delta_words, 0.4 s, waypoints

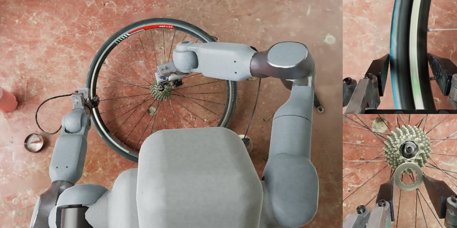R -7 1236 518, -19 98 10, -34 -16 93, 37. L -367 1358 503, -6 76 64, 100 1 7, 48. Camera 1432, 0 96 29, 100 0 0

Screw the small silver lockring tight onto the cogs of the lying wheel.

R left 28 down 14 away 2 tipaway 1 ccw 6 tipright 1 close 12 L right 0 tipaway 0 close 17
